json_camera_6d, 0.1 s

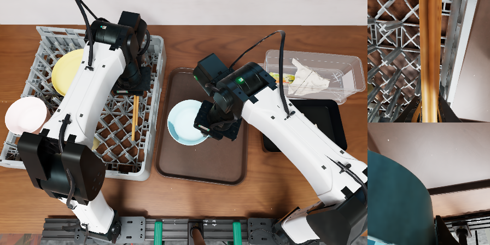R 62 30 628, -21 43 88, 90 43 1, 6. L -135 -87 678, -3 28 96, 100 0 4, 14. Camera 792, 0 -34 -94
{"right": {"position": [0.062, 0.030, 0.628], "rotation": [0.371, -0.798, 0.476, 0.904, 0.428, 0.013], "gripper": 0.006}, "left": {"position": [-0.135, -0.087, 0.678], "rotation": [-0.011, -0.960, 0.278, 0.999, -0.001, 0.036], "gripper": 0.014}}

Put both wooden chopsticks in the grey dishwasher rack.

{"right": {"position": [-0.022, 0.051, 0.632], "rotation": [0.435, -0.693, 0.576, 0.843, 0.538, 0.011], "gripper": 0.000}, "left": {"position": [-0.209, -0.101, 0.690], "rotation": [0.006, -0.958, 0.287, 0.999, 0.014, 0.028], "gripper": 0.009}}
